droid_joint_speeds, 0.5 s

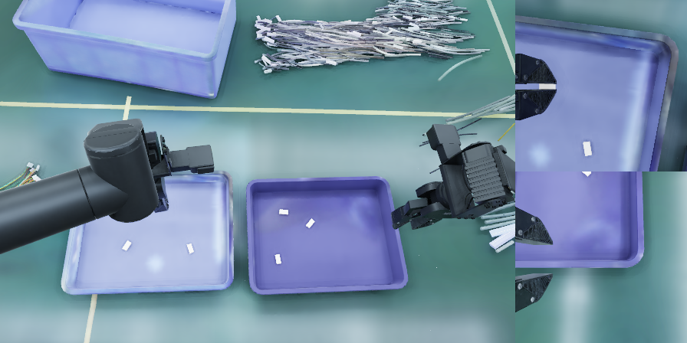R joints -81 -68 97 -85 -131 63 -32, 394 -364 99, 0 13 -99, 1 -99 -13, 36. L joints -69 33 -89 -97 8 72 -58, 457 157 65, -1 -1 -100, -98 -17 1, 8. Camera 160 -8 872, 42 -5 -91, -3 -100 4

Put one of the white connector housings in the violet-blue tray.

[0.00, 0.00, 0.00, 0.00, 0.00, 0.00, 0.00, 0.67, 0.08, -0.17, 0.16, -0.08, 0.05, 0.19, 0.07, 1.00]
